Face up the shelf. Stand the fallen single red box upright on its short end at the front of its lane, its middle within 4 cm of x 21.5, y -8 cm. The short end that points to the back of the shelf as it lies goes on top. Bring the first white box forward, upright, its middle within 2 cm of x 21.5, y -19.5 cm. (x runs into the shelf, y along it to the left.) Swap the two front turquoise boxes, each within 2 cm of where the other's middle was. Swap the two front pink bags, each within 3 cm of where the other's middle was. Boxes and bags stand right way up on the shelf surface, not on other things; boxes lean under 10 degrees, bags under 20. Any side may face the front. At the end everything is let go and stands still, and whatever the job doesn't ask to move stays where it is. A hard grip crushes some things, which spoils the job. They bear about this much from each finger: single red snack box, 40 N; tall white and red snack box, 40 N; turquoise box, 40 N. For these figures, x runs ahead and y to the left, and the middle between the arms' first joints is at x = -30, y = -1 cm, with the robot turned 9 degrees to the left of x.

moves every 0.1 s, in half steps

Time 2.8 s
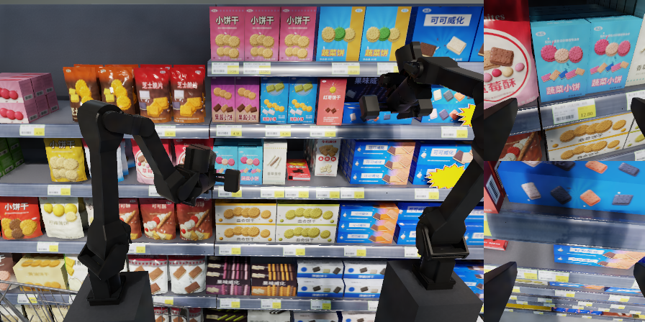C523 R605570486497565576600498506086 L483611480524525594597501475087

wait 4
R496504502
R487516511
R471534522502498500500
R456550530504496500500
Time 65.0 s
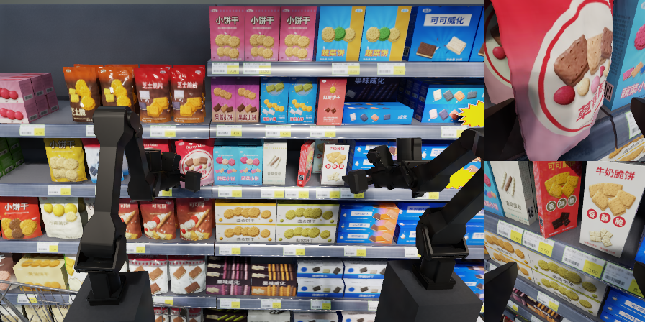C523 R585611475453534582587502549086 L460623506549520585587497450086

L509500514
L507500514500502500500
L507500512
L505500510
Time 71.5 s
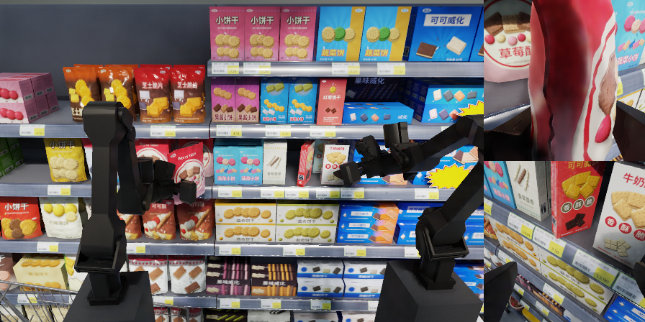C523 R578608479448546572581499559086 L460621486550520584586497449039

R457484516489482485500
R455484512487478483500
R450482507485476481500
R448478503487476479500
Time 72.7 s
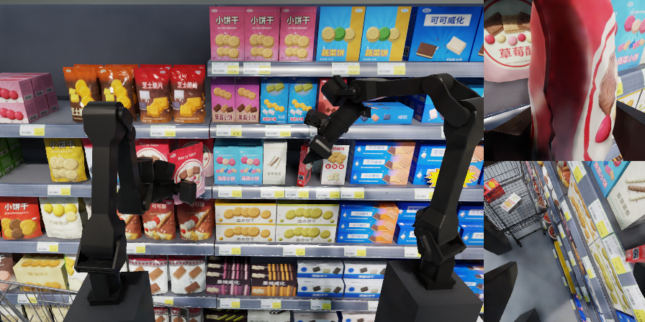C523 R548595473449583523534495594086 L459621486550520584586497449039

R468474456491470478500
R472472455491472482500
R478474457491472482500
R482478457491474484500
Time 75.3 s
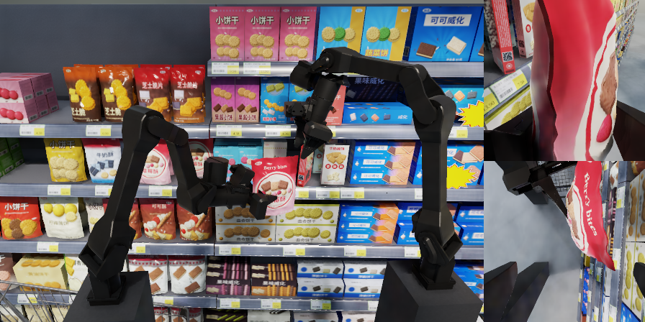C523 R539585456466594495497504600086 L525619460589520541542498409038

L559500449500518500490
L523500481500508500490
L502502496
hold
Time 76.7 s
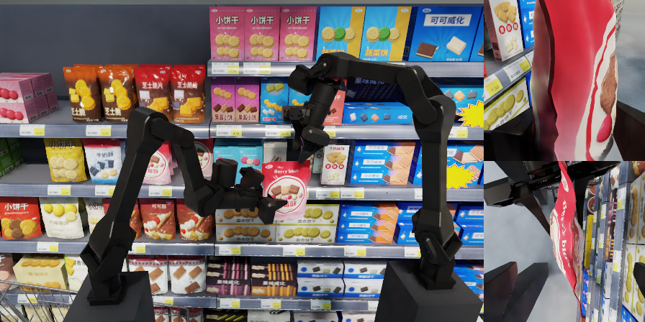C523 R538588456466594495496503600086 L532619454592520534535497406038

R464592496
R470588492
R482562493
R492526496
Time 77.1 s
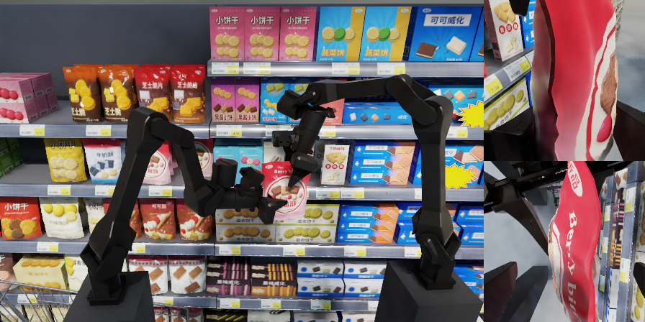C523 R532605454466594495496503600086 L532619454592520534535497406038

R500506500
R500500500
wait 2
R502500500500500500492
R500498500500500502492
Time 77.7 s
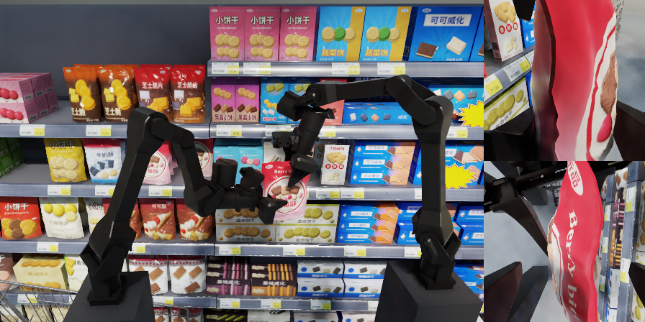C523 R532605454466594496496503600078 L532619454592520534535497406038

R500500498500500500485
R500500500500500500485
R500500498500500500485
R500500500500500500485
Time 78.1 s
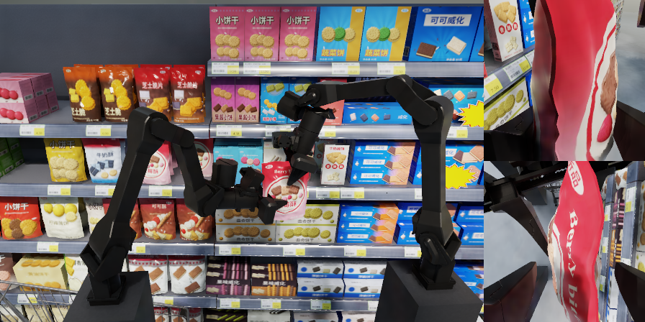C523 R532605454466594496496503600048 L532619454592520534535497406038

R502500500500500500492
R500498500500500500485
R500500500500500500485
R498500500500500500485
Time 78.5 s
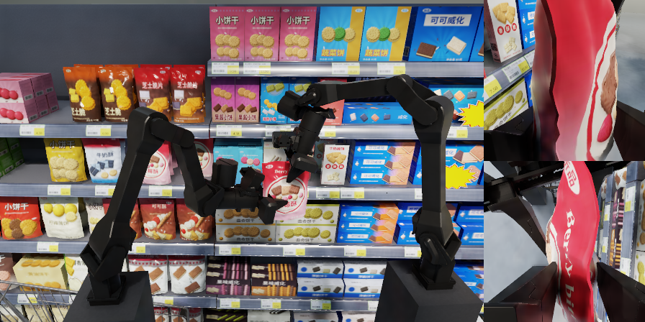C523 R532605454466594496497503600028 L532619454592520533534497406038

R500500500500500500485
R500500500500498500485
R500500500500500500486
R500500500500500500487
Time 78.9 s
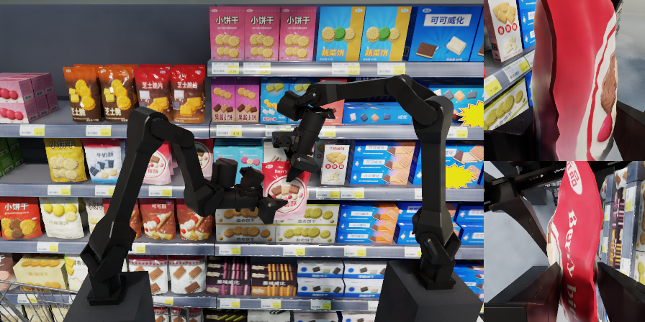C523 R532605454466594496496503600021 L532619454592520533535497406038

R500500500500500500492
R500500500500500500492
R500500500500500500492
hold
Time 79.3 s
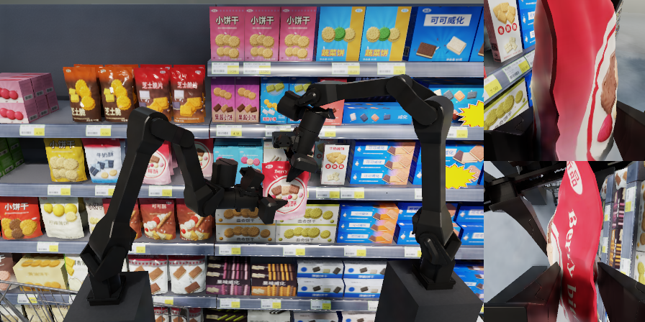C523 R532605454466594496496503600021 L532619454592520533535497406038

hold
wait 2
L500498502500498500540
L502500500500500502540
L500500500500500500530
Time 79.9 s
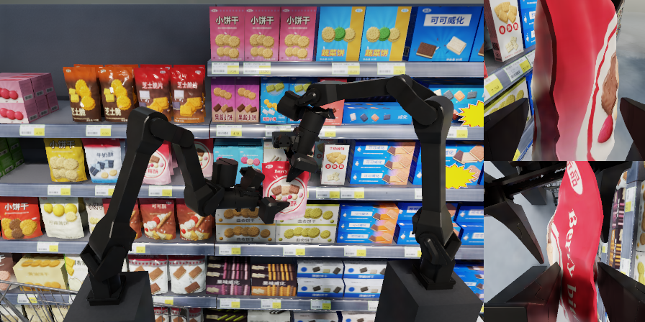C523 R532605454466594496496503600021 L532619454592520534535497406075

L500500500500500500508
hold
hold
hold
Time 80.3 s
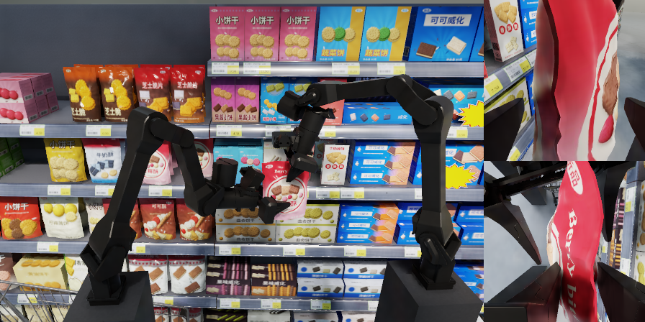C523 R532605454466594496496503600021 L532619454592520534535497406077

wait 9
L482500503500496500500
L434498507500490500500
L384500506500484500500
L360500497500480500500
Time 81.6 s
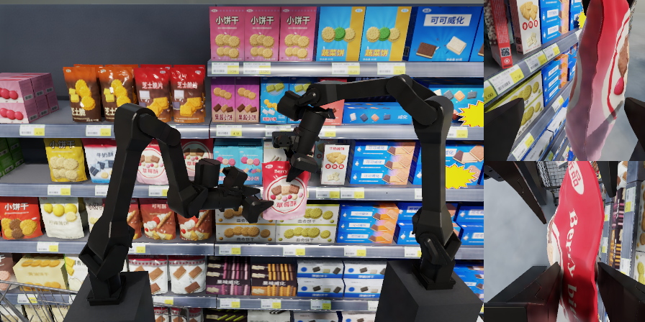C523 R532605454466594496496503600021 L516618455589520541543497410077

L373502485500482500500
L413500485500486500500
L464498492
L494500498
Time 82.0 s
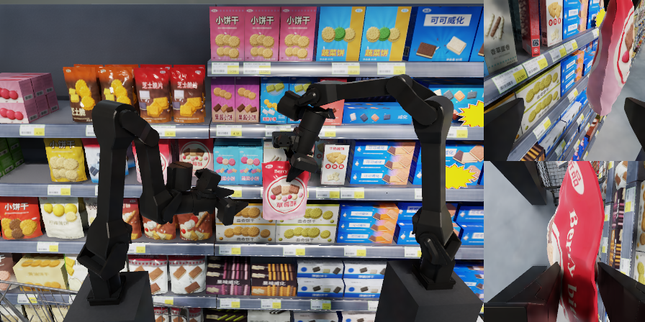C523 R532605454466594496496503600021 L502618453585520548550497413077

hold
hold
hold
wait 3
L498502508498498500500
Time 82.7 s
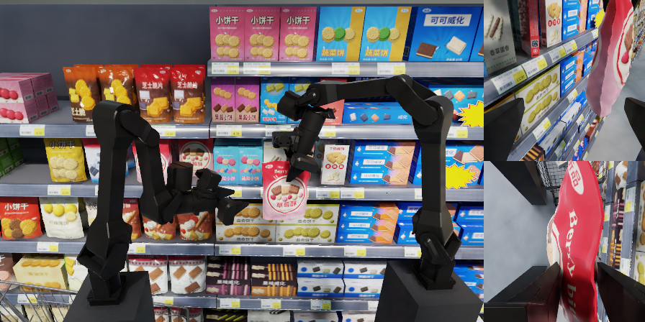C523 R532605454466594496496503600021 L502618453585519548550497413077

L500508534494488502500
L497518566488474507500
L495528594482460509500
L488532613478452509500
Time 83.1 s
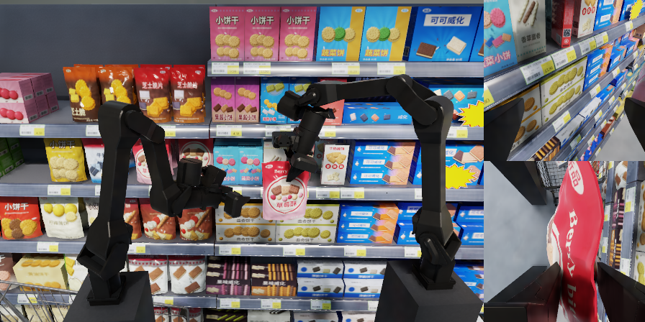C523 R532605454466594496496503600021 L502622467573528562566493425077

L478534619477446511500
L468532620479442513500
L460528612481440515500
L455520600485442515500
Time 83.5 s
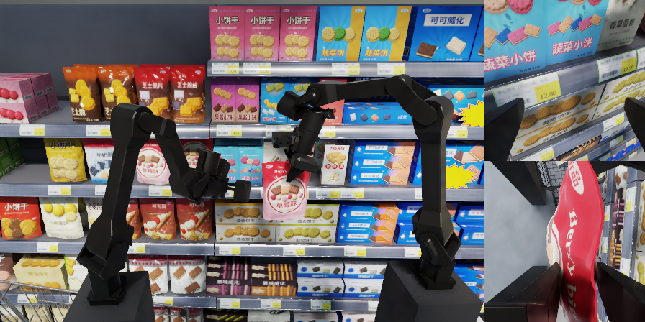C523 R532605454466594496496503600021 L497628488545542578588492453077

L456512580489450513500
L457506564493456512500
L464504546495466510500
L479502527496480506500
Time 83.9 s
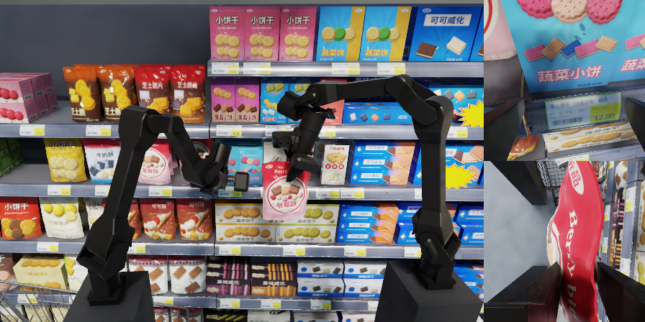C523 R532605454466594496496503600021 L488630503514550585599500484077

L490502509498492502500
hold
hold
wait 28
L502500504500500500510
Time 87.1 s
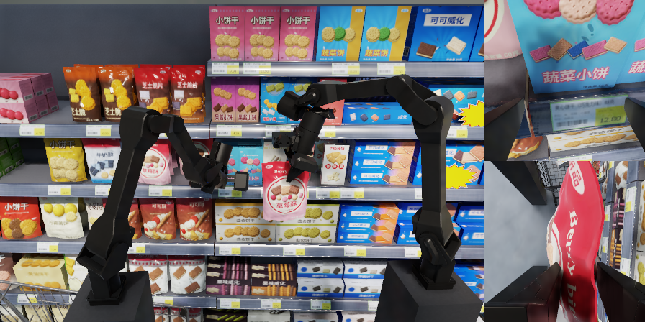C523 R532605454466594496496503600021 L488631504512551585599501486077

L500498508500500500510
L503498510
L502502508
L504502508
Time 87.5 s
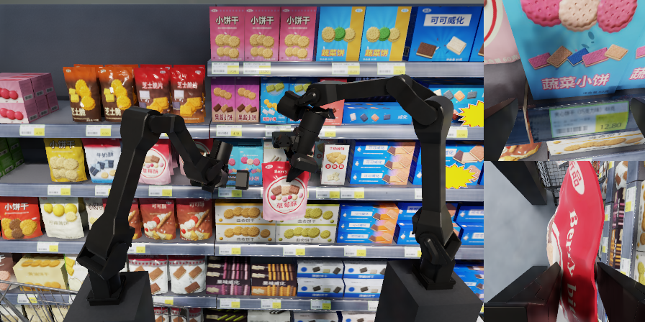C523 R532605454466594496496503600021 L488630505512551585599500486086

L502500508
L503498510
L503500510
L502502508
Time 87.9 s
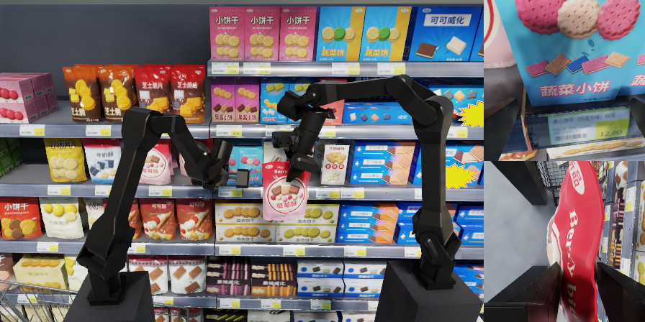C523 R532605454466594496496503600021 L488630507512551585599500486086

L500500506
hold
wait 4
L500500500500498500500
L500498504
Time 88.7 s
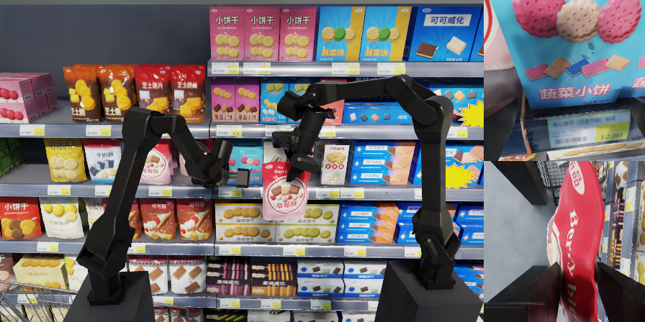C523 R532605454466594496496503600021 L489630508511551585599500486086

L498500508
L499500510
L501502510
L501502510
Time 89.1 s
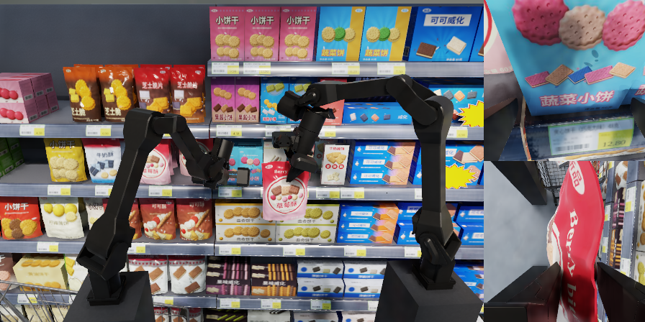C523 R532605454466594496496503600021 L488630510511551585599500487086

L500500508
L500500506
hold
L504500502
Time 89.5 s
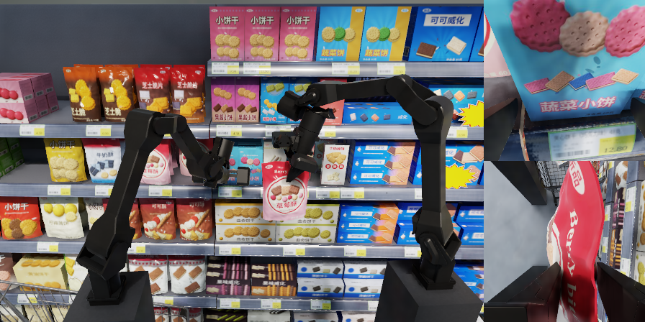C523 R532605454466594496496503600021 L489630511511551585599500487086

L506502502
L504500504
L504498504
L502502504500494500500
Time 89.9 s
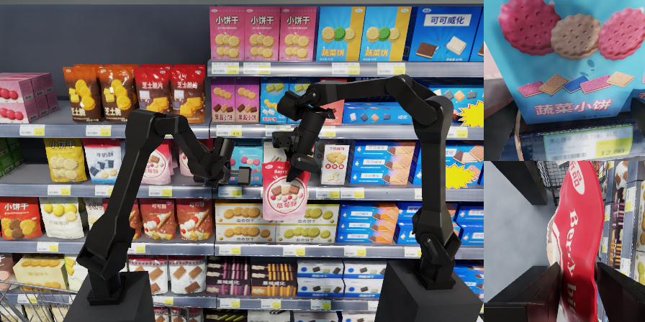C523 R532605454466594496496503600021 L490630512511551585599500487086

L502500508500490500500
L500500508500492500500
L500498508
L500500508500496500500
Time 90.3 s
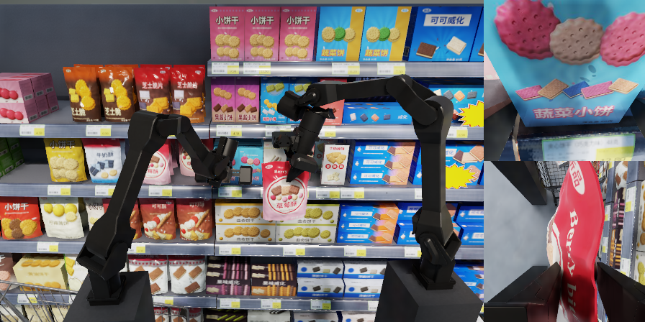C523 R532605454466594496496503600021 L490630513507551586600501491086

L500500506
L500498504
hold
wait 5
L500500500500500500494
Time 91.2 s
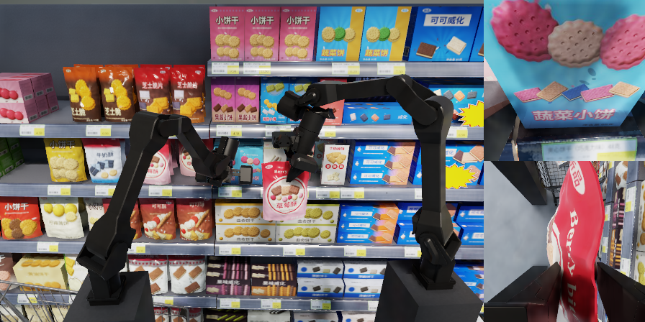C523 R532605454466594496496503600021 L490630514506551586600501493085

L500500498500500500494
L502500500500500500493
hold
hold
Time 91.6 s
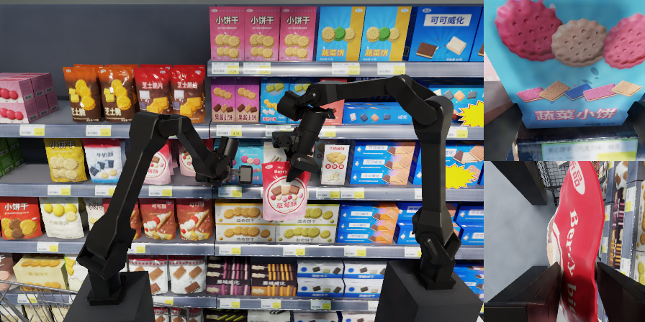C523 R532605454466594496496503600021 L490630514506551586600501493078

hold
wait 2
L500496494
L499490490
L500494492
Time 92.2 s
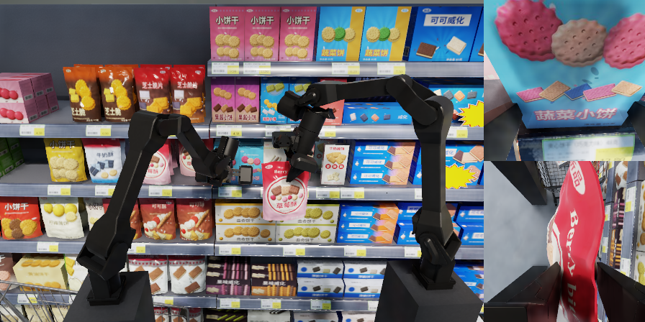C523 R532605454466594496496503600021 L490630513506551586600501493078

L500496498
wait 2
L498496502
L498496502
L500496502
hold
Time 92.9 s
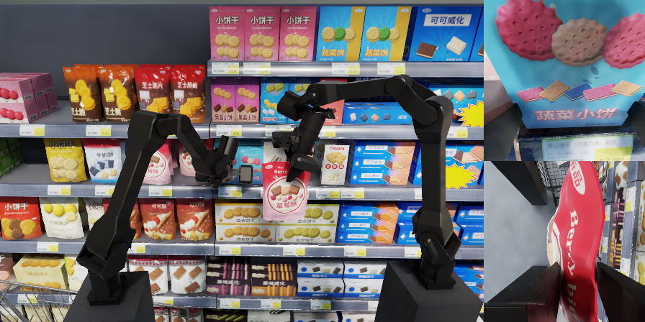C523 R532605454466594496496503600021 L490629513506551586600501493078

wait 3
L460502506
L377506514498498500500
L310508512498494500500
L338508500
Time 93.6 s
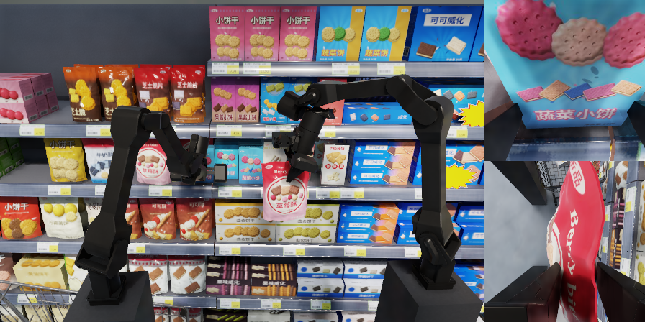C523 R532605454466594496496503600021 L469630515504552585600500495078

L426504496
L490500499
L506500500
hold
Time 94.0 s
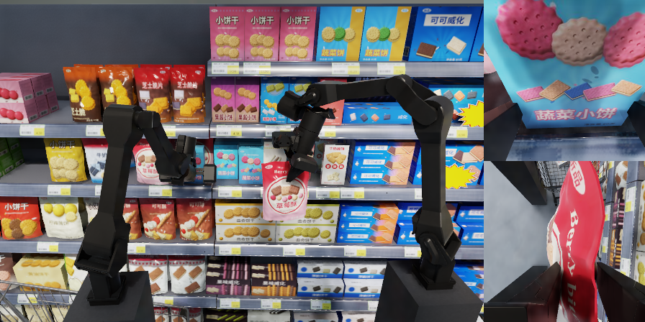C523 R532605454466594496496503600021 L460630514504552585600500495078

hold
hold
L498502500502498500509
L500502500502498500509
L500504498500500500506
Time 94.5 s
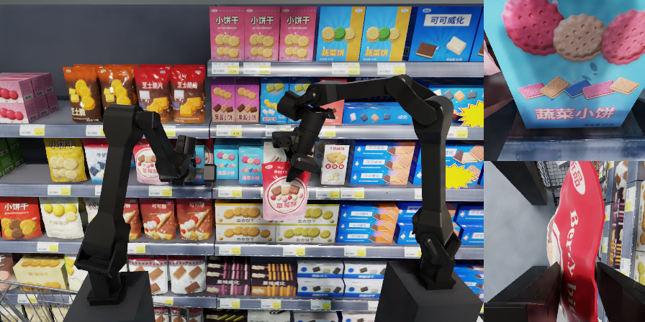C523 R532605454466594496496503600021 L460630515504551586600500496087

L500504498
hold
hold
hold
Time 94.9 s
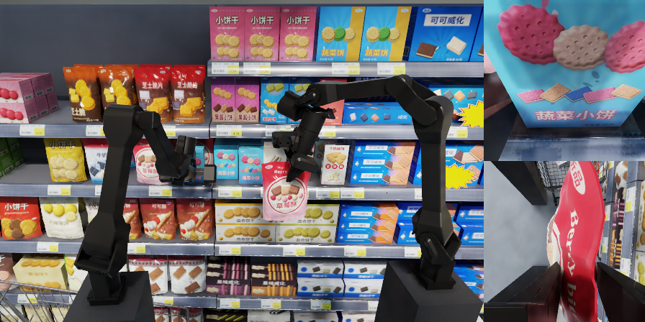C523 R532605454466594496496503600021 L460630514504551586600500496086

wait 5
L499500486
L498500456
L497500448
L498500470
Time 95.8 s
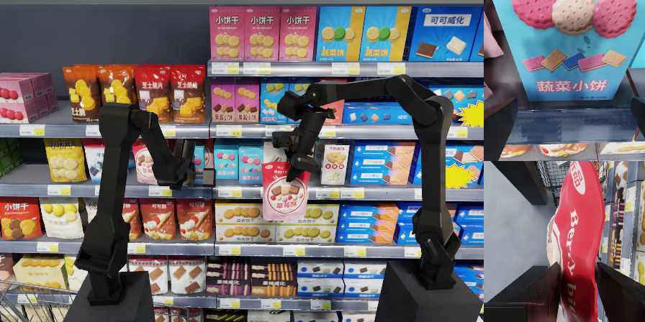C523 R532605454466594496496503600021 L460630507504551586600500495086

L500498494
L500498500
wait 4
L514500503
L549504511494504500500
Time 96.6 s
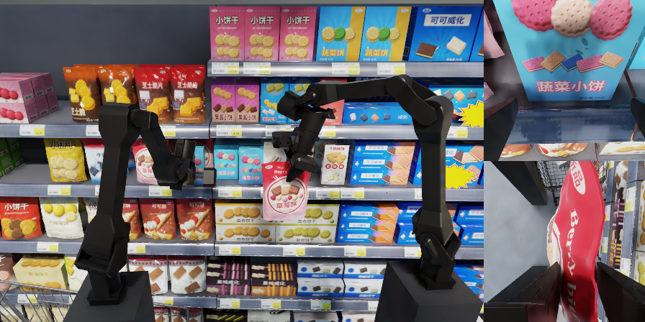C523 R532605454466594496496503600021 L461630508504551586600500495086

L597508517488508499500
L635512515484510499500
L658514504484510501500
L662510492484510501500
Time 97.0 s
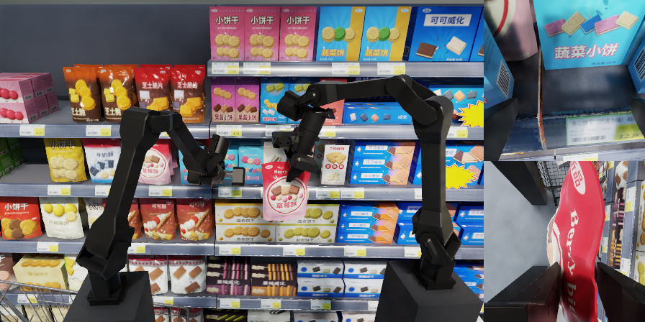C523 R532605454466594496496503600021 L484632510509559580599499490086

L651508478486510503500
L621506474488508505500
L573502480494504504500
L528502491
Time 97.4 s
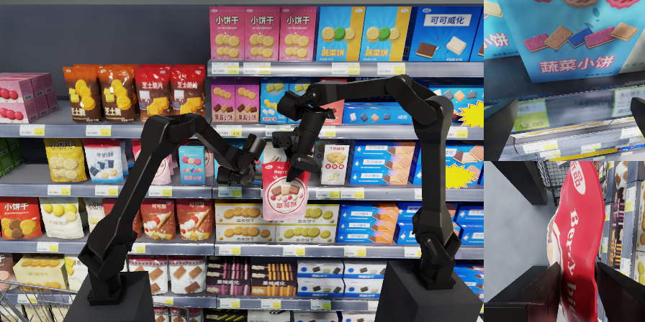C523 R532605454466594496496503600021 L509633505512565575599501484086

L504502498
hold
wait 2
L500500508
L503498516
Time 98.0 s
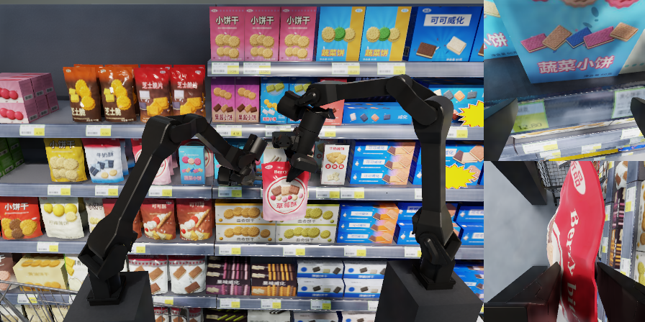C523 R532605454466594496496503600021 L509634506511565575599501484086

L503494520
L505496518
L505494514
L503496512
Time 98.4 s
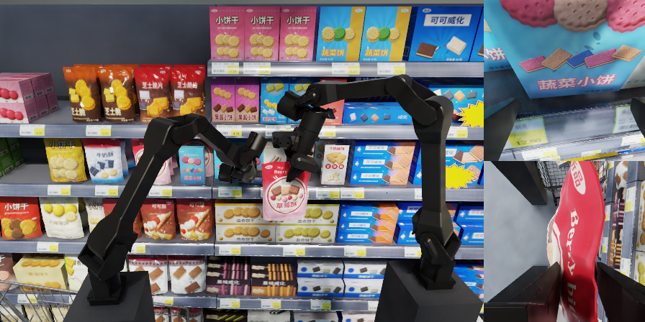C523 R532605454466594496496503600021 L510633509511565575599501485086

L501498514
L499500514
L499500512
L500502508
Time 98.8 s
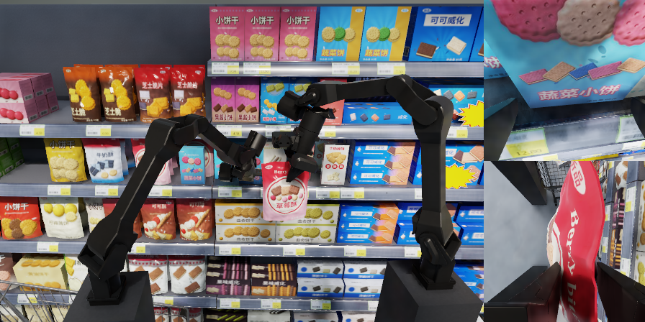C523 R532605454466594496496503600021 L510633511511565575599501485086

L502498506
L502498504
L504500502
L506500502
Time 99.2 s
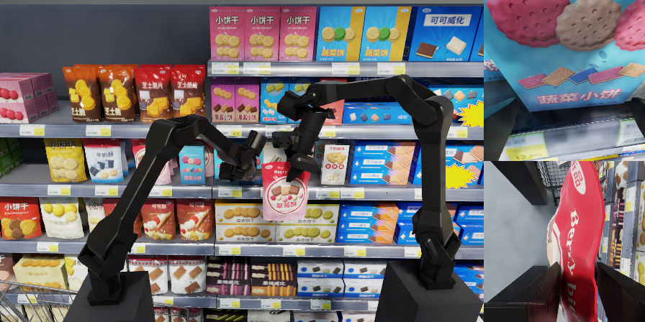C523 R532605454466594496496503600021 L510633512511565575599501485086

L506500504
L506500504
L504498506500496500500
L502498508500494500500
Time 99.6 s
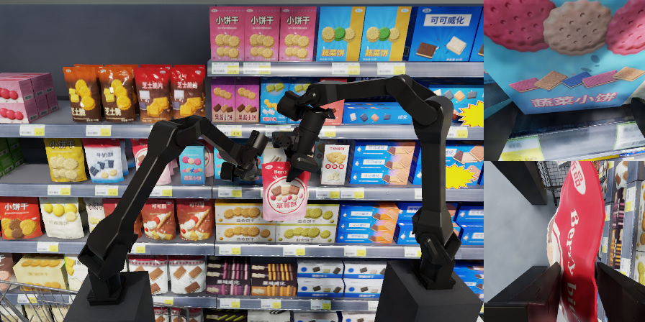C523 R532605454466594496496503600021 L511633513510565575599502486086

L502500506
L502500506
L500500508500498498500
L501498510
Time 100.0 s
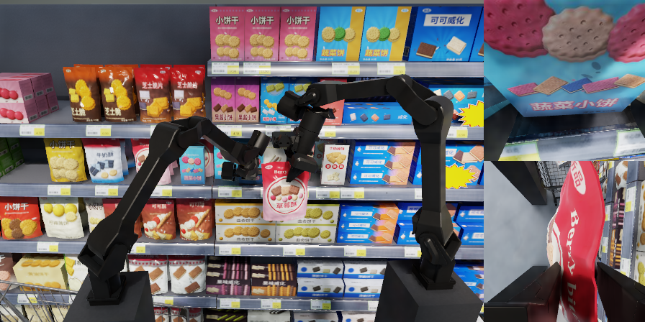C523 R532605454466594496496503600021 L512633514509565575599502487086

L500500508
L500498504
hold
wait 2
L500500502500498500494
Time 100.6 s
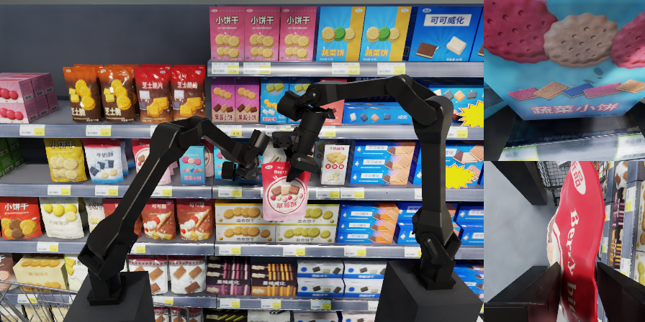C523 R532605454466594496496503600021 L512633515509565575599501488085

L500500500500500500494
L500498500500500500493
hold
hold
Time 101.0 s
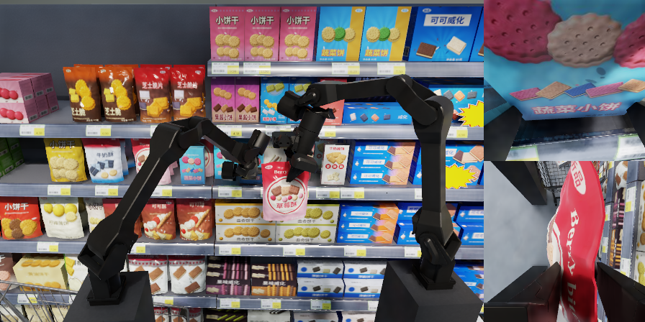C523 R532605454466594496496503600021 L511633515508566575599501488078

hold
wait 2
L500496494
L501490488500502500500
L501494490
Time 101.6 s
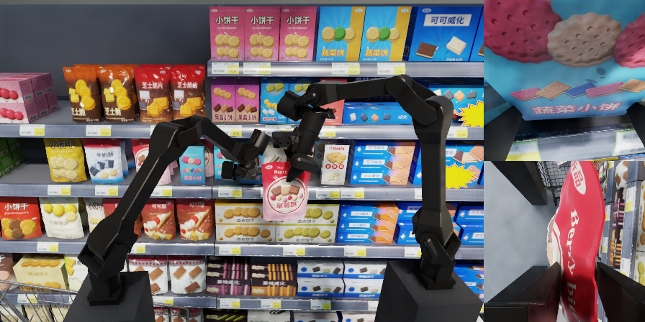C523 R532605454466594496496503600021 L511632513509566575599501488078

L500498496
hold
hold
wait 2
L470500506500498500500
